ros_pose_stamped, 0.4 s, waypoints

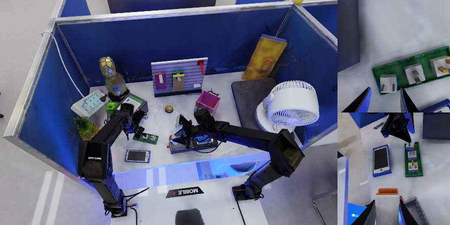R 258 19 138, 11 84 -53, 93 -28 -25, 26. L 356 211 63, 25 -18 -95, -62 -78 -1, 36. Camera -131 96 939, 56 -7 -83, -12 -99 0
right_pose: {position: {x: 0.2577, y: 0.0190, z: 0.1382}, orientation: {x: -0.737, y: -0.472, z: -0.310, w: 0.371}}
right_gripper: {position: 0.0259}
left_pose: {position: {x: 0.3559, y: 0.2109, z: 0.0627}, orientation: {x: 0.932, y: -0.325, z: 0.152, w: 0.045}}
left_gripper: {position: 0.0359}

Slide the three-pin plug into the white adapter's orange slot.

right_pose: {position: {x: 0.2577, y: 0.0191, z: 0.1383}, orientation: {x: -0.737, y: -0.472, z: -0.310, w: 0.371}}
right_gripper: {position: 0.0000}
left_pose: {position: {x: 0.3427, y: 0.1816, z: 0.0655}, orientation: {x: 0.824, y: -0.545, z: 0.130, w: 0.081}}
left_gripper: {position: 0.0368}
